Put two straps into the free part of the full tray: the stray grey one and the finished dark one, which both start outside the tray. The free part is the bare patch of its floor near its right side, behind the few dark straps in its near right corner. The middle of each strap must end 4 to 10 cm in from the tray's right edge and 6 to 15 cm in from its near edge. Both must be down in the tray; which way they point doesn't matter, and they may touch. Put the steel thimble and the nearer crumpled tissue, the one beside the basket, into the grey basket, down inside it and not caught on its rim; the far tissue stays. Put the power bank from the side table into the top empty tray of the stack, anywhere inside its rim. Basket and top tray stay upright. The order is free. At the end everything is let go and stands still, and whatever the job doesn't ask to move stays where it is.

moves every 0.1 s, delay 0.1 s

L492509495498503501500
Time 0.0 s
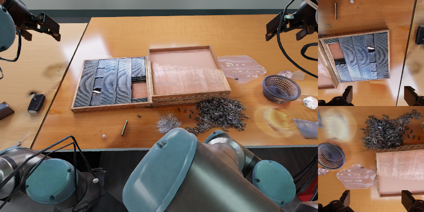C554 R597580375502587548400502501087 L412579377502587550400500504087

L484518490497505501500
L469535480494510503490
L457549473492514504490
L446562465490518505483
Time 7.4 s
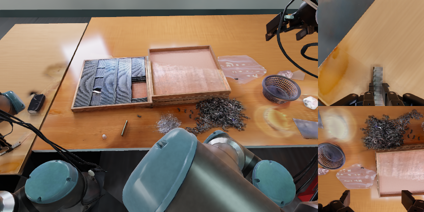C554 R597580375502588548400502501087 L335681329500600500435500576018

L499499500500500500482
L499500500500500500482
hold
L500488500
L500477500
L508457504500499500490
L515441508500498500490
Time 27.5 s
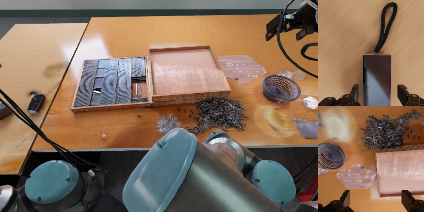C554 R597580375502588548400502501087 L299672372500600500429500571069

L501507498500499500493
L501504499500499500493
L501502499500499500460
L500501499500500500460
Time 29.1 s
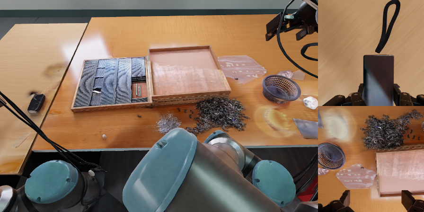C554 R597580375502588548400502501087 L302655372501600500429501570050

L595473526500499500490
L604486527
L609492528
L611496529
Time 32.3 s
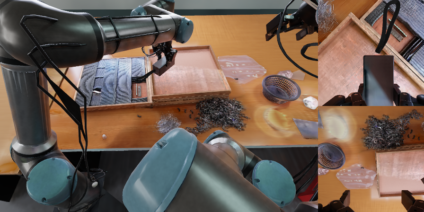C554 R597580375502588548400502501087 L511646429500600500424500565050

L582517520
L565518516
L543514510
L526509506
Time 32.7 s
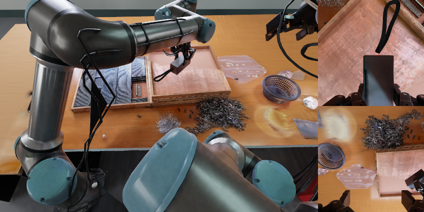C554 R597580375502588548400502501087 L531650435500600500423500564050

L514504503
L507501501
L504499500
L503499500
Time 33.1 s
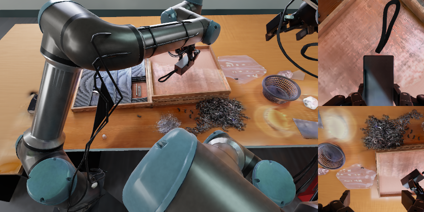C554 R597580375502588548400502501087 L536652436500600500423500564050

L501498500
hold
hold
hold
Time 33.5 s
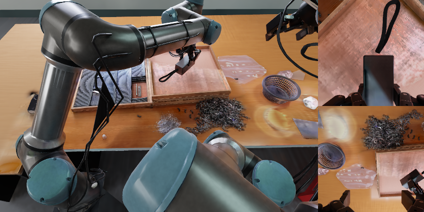C554 R597580375502588548400502501087 L537652436500600500423500564050

hold
L499506500
L499513500
L499518500
L499522500
L499519500
L499514500
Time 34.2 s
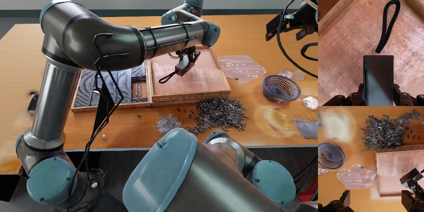C554 R597580375502588548400502501087 L537655436500600500423500564050

L499509500
L499506500
L499504500500499500518
L500502500500499500518
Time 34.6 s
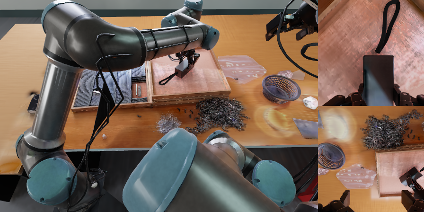C554 R597580375502588548400502501087 L537657436500600500423500564050

L500500500500499500518
L500499500500500500518
L500498500500500500514
hold
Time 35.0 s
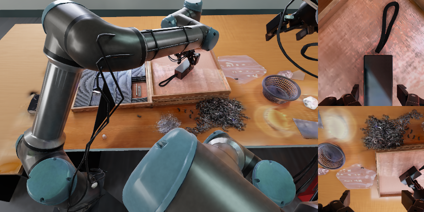C554 R597580375502588548400502501087 L536658436500600500423500564068

hold
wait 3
R510508502499503501500 L500487500
R520515503497505501500 L500476500
R540531506495510503500 L498454500
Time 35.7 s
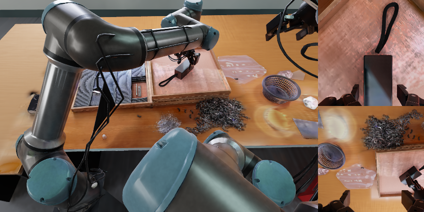C554 R597580375502588548400502501087 L536657436500600500423500564068

R557543509493514504500 L496435500
R572555511491518505500 L477427499502497499500
R581562513490520506500 L458425498503493499500
R586566513489522506500 L435437496505490498500
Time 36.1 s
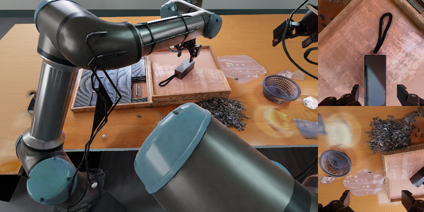C554 R609589377504590543401499512087 L535644436500600500423500564068

R589569513488522506500 L417450495506487498500
R590570513488523506490 L405463494507485498506
R591571513488523506490 L399470494508484497506
R591571513488523506490 L396474494508484497508
